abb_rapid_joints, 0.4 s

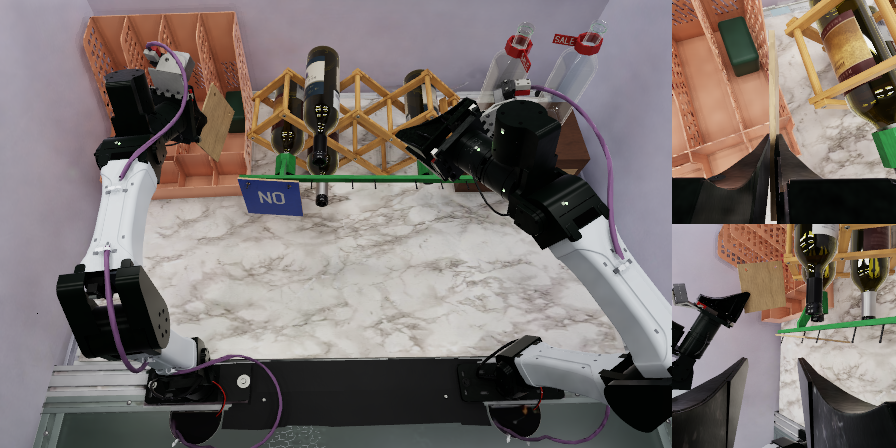R joints 30 66 79 -29 -1 63, 298 -82 378, 81 52 -28, 2 -51 -86, 36. L joints 6 86 79 -19 24 7, 447 296 265, 86 -30 -41, -29 -95 7, 4. Camera -170 42 941, 49 -1 -87, -1 -100 0
T_ROB_R: MoveAbsJ [30.5,66.4,78.9,-28.7,-0.9,63.4], vmax, fine, tool0;
T_ROB_R: g_MoveTo 36.4;
T_ROB_L: MoveAbsJ [5.9,86.0,78.5,-19.3,24.3,6.8], vmax, fine, tool0;
T_ROB_L: g_MoveTo 3.9;

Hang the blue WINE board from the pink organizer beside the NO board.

T_ROB_R: MoveAbsJ [21.9,66.2,73.0,-14.2,-14.6,68.2], vmax, fine, tool0;
T_ROB_R: g_MoveTo 34.1;
T_ROB_L: MoveAbsJ [-11.3,69.6,55.5,15.9,10.6,25.1], vmax, fine, tool0;
T_ROB_L: g_MoveTo 0.0;
